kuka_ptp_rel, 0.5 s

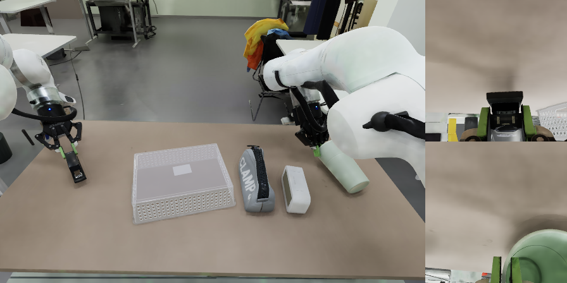R joints 35 44 -37 -78 10 74 -22, 530 -364 54, -63 -23 -74, 34 -94 1, 7. L joints -3 38 23 -83 -27 72 -9, 510 454 49, -60 -45 -67, 59 -81 1, 26. Camera -62 3 566, 78 -1 -62, 0 -100 2

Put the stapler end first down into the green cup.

R: PTP_REL {A1 11.93, A2 -30.13, A3 -5.71, A4 -27.40, A5 -8.35, A6 22.96, A7 7.12}
R: GRIP(0.0)
L: PTP_REL {A1 -1.22, A2 -18.23, A3 -0.29, A4 -13.45, A5 5.28, A6 8.04, A7 18.48}
L: GRIP(0.0)
